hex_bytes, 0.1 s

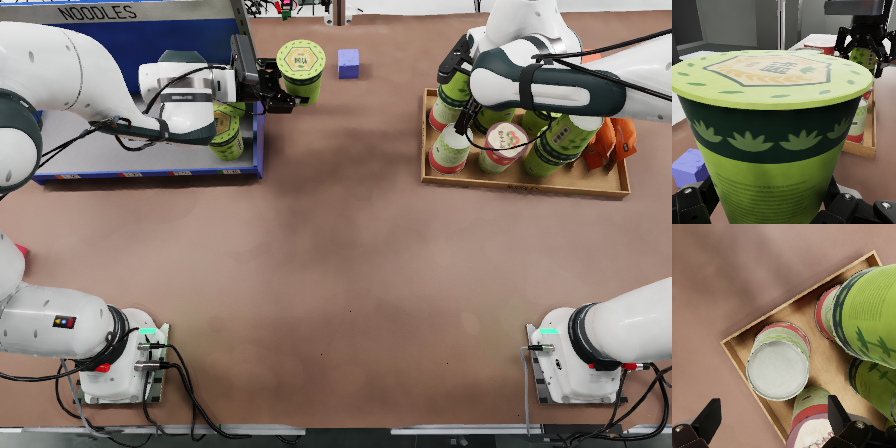R 302 843 571, -1 100 -2, 57 2 82, 90. L -87 822 656, 91 34 24, 26 -1 -96, 79. Camera 1034, -1 94 35, 100 1 0

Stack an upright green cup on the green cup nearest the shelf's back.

8057FB8547FF7FF7F20007C17486D28537FB7E4905
